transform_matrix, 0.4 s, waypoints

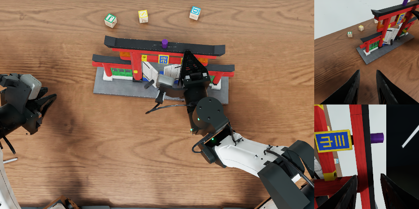R 393 -47 216, 98 19 3, -3 -2 100, 38. L 288 293 220, 70 -52 -50, -59 -80 0, 29. Camera 31 37 885, 33 -1 -94, 1 -100 1
right matrix: -0.187 -0.026 0.982 0.393 0.982 -0.022 0.187 -0.047 0.017 0.999 0.030 0.216; gripper: 0.038
left matrix: 0.398 -0.594 0.699 0.288 -0.296 -0.804 -0.515 0.293 0.868 -0.002 -0.496 0.220; gripper: 0.029

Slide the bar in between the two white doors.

right matrix: -0.189 0.061 0.980 0.379 0.973 -0.122 0.195 -0.061 0.132 0.991 -0.036 0.218; gripper: 0.040
left matrix: 0.412 -0.529 0.742 0.292 -0.261 -0.849 -0.460 0.255 0.873 -0.004 -0.487 0.201; gripper: 0.000
